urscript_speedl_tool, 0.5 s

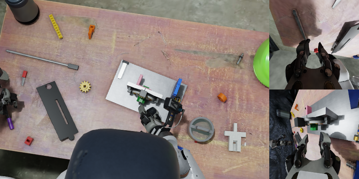R 36 1211 115, -36 60 72, 65 71 -27, 38. L -459 1243 130, 9 97 -23, 95 -1 32, 25. Camera 1303, 0 99 15, 100 0 0

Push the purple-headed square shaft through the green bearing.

speedl(in_tool([0.000, 0.000, 0.000, 0.00, 0.00, 0.00]), a=5) # right
rq_move(178) # right
speedl(in_tool([0.008, -0.050, 0.006, 0.00, -0.05, -0.07]), a=5) # left
rq_move(202) # left
